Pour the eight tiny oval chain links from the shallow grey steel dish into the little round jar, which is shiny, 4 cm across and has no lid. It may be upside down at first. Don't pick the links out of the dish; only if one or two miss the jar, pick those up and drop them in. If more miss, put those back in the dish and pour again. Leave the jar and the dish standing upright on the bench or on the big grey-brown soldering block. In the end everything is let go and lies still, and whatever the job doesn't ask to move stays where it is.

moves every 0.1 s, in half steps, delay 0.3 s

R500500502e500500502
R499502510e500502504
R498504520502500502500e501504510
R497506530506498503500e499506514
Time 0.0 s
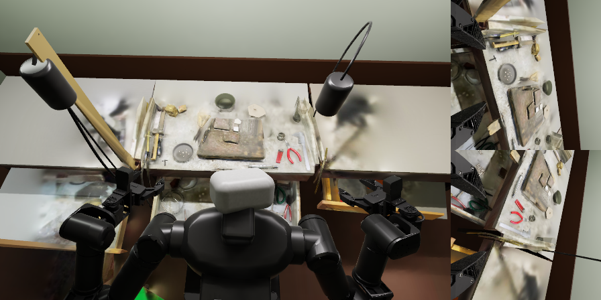C560 R619729342472560575593498537093e603742247 L426728354526557578595501467093e401725240

R496508541507498505500e500508518
R493510549507498507500e504508526
R488508559507498507500e505510532
R484510568509498507500e505510536
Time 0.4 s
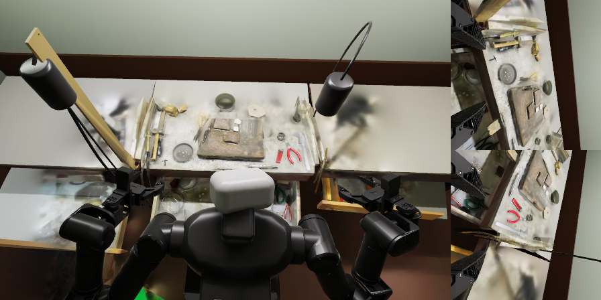C560 R618731348471557576593498537093e604743250 L426728354526557578595501467093e401725240

R479510576509498509500e504510538
R476510581509498511500e504510542
R470510585509498511500e504510544
R464510590509498509500e504510546
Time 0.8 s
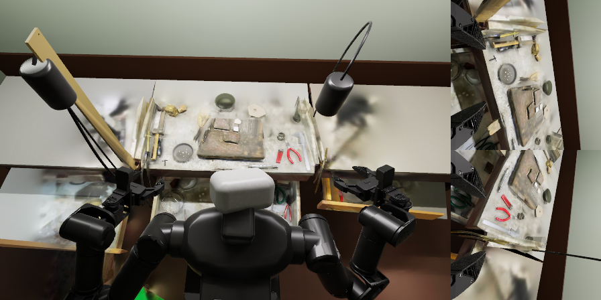C560 R615733364467550580593502538093e605745258 L426728354526557578595501467093e401725240

R457508593509498509500e505508550
R449508593507498511500e503506552
R445510594505498514500e505504556
R441508594503500512500e503502556
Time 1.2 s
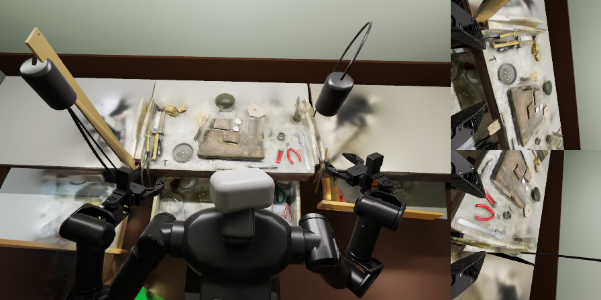C560 R609735380464543583593505538093e605746266 L426728354526557578595501467093e401725240

R438510590501502510500e503500556
R432512587501502510500e503498556
R431516581499502510500e501496554
R431520575495502509500e501494556
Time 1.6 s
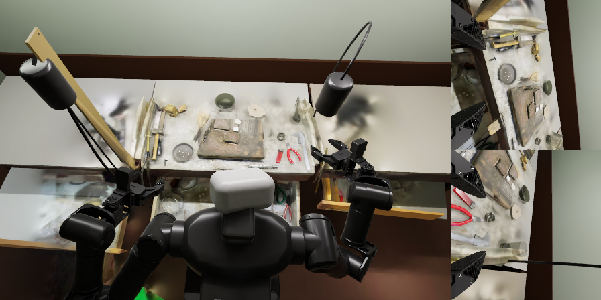C560 R599737399462538584592511536093e606747277 L426728354526557578595501467093e401725240

R432522569493504507500e504490558
R432524563490506505500e503488554
R437530554488506503500e501486554
R440534548488506499500e501484552
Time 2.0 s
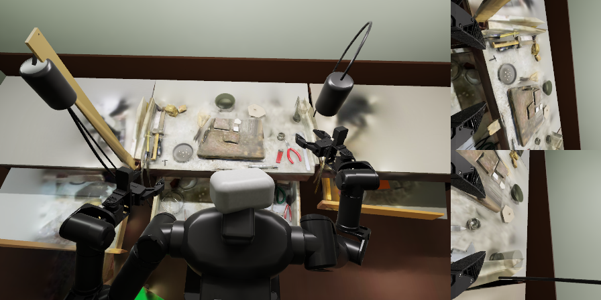C560 R585741415463538585593518532093e606746287 L426728354526557578595501467093e401725240

R448538541486508497500e501484550
R453542531484508496500e501482548
R462544524481510494500e500480544
R470546519481510492500e502480542
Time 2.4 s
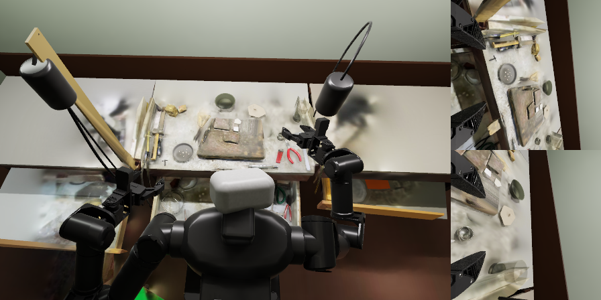C560 R574748425469546583595521524093e607743298 L426728354526557578595501467093e401725240

R477544512483510492500e502480538
R484544506483510490500e501480534
R492546501483510488500e501480532
R500540498483510486500e499480530
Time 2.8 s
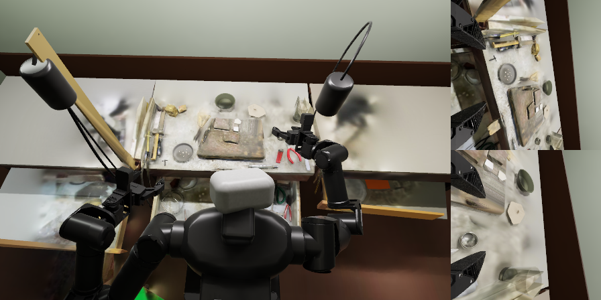C560 R568757429478558579597519513093e607739306 L426728354526557578595501467093e401725240

R506538495483510486500e499482528
R507532493485508487500e500482524
R511530493487508487500e502484520
R513526493489508487500e502486516
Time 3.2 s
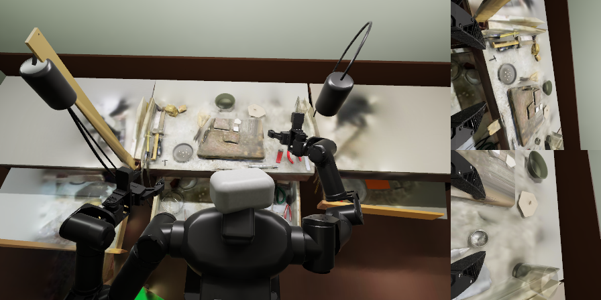C560 R568766428490569572599510503093e607735312 L426728354526557578595501467093e401725240

R511520491491506489500e501490512
R511516493493504493500e501492510
R510510495495504494500e501494508
R508506497496504496500e501494506
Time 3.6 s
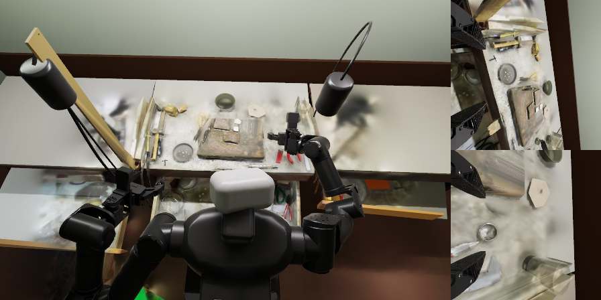C560 R570771427501575566600502497093e607733315 L426728354526557578595501467093e401725240

Re500496504
hold
hold
hold
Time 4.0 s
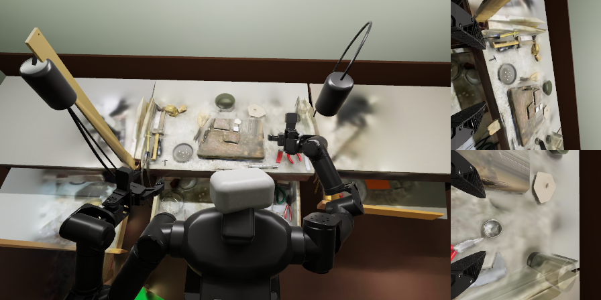C560 R571773426504577564600499495093e607732317 L426728354526557578595501467093e401725240

hold
R505508506500500500488
R509516509502498500488
R511522511502500500481
R511524509500500500486
R505524508498500500487
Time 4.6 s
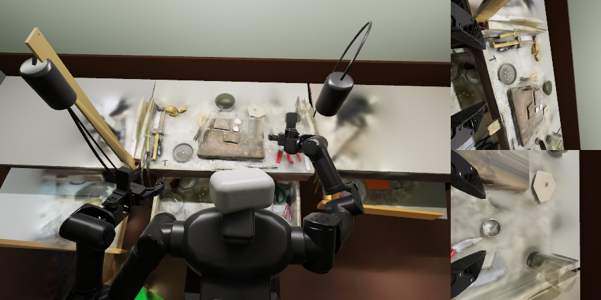C560 R572774427503576564600499496085e607732317 L426728354526557578595501467093e401725240

R503518510498500500492
R497514512500498500492
R499514512500500500494
R497516512500500500493
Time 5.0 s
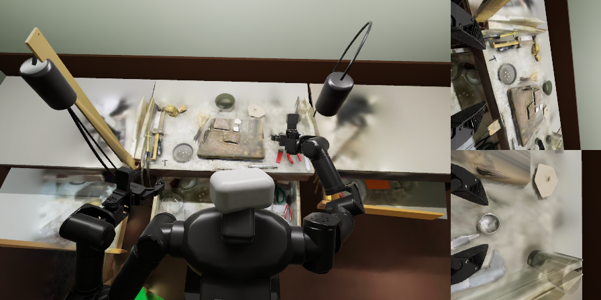C560 R574778430503577564600499496067e607731317 L426728354526557578595501467093e401725240

R497516514500500500495
R499508506500500500468
R498502502500500500470
R498500500500500500478
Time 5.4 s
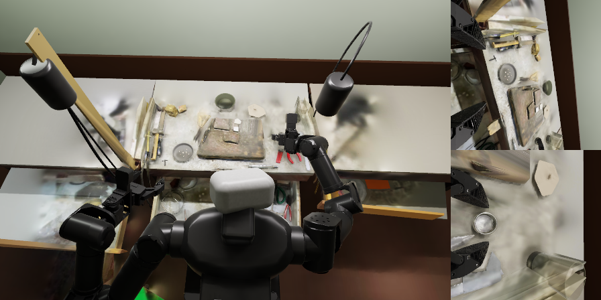C560 R574781432504577564600499496060e606731318 L426728354526557578595501467093e401725240

R498500500500498500490
R498500500500498500490
R500500500500500500490
R500484500
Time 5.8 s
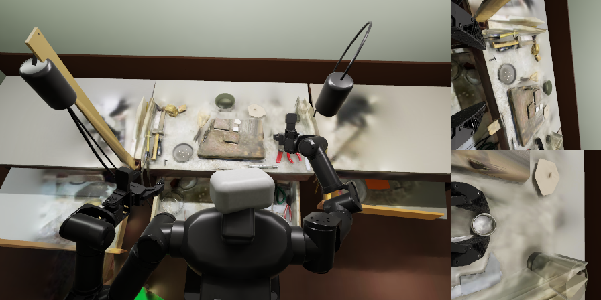C560 R573781432503577564600499496041e605731319 L426728354526557578595501467093e401725240

R500468500
R494440501
R492426497
R477410490
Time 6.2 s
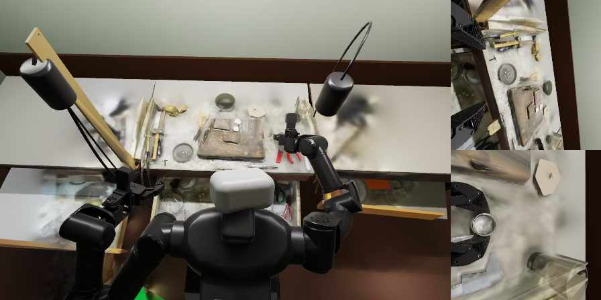C560 R574779432504577563600499496041e605731319 L426728354526557578595501467093e401725240

R462404482
R467438491
R488478501
hold
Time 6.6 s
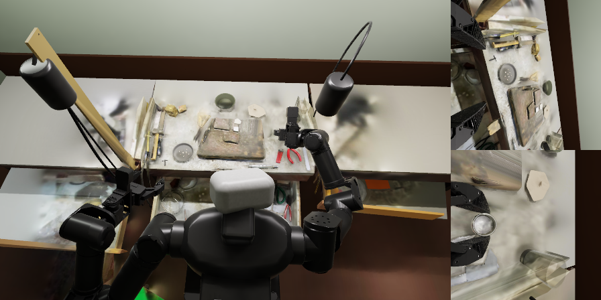C560 R569762428504577563600499495041e605729322 L426728354526557578595501467093e401725240

hold
R453500496500490500490e487502507
R343496481498464502490e455504532
R222484452498432504490e417502556
R302484463500452504490e440500540
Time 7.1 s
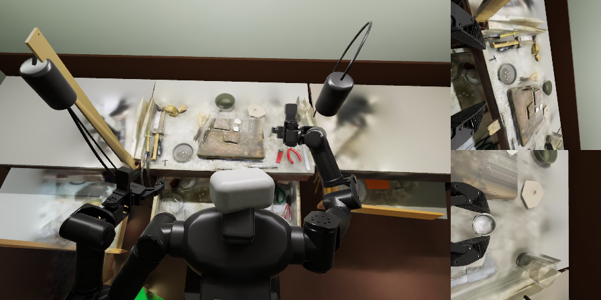C560 R566761428503577564600499497041e602728325 L426728354526557578595501467093e401725240

R306476442502450500490e435494538
R283472416504440496490e422486544
R299472413504446500490e427488537
R424486463504478498490e471492515
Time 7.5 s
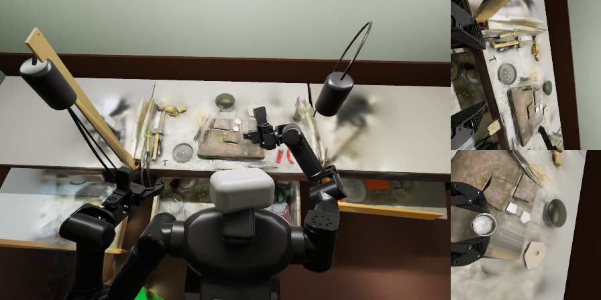C560 R516758417475578558592500540041e589728333 L426728354526557578595501467093e401725240

R487498493
hold
hold
hold
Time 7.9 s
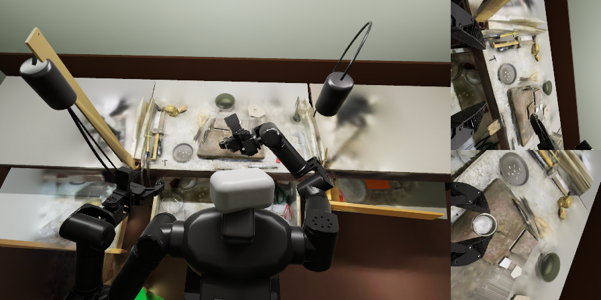C560 R499755409466577554584499555041e581727336 L426728354526557578595501467093e401725240

R500512500
R500522500
R500528496e522496496
R498526496e524492498
R502522498
R500518500
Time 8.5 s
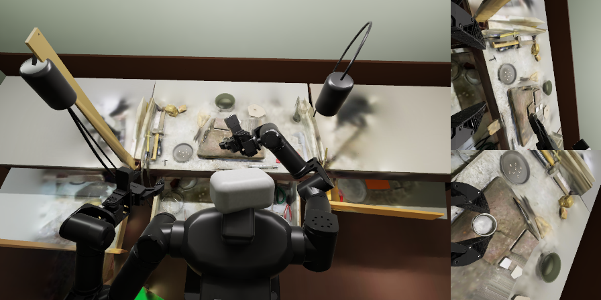C560 R499759409465577554584499555041e582727336 L426728354526557578595501467093e401725240

R500516500
R500516498
R500516498
R498514498e510496499
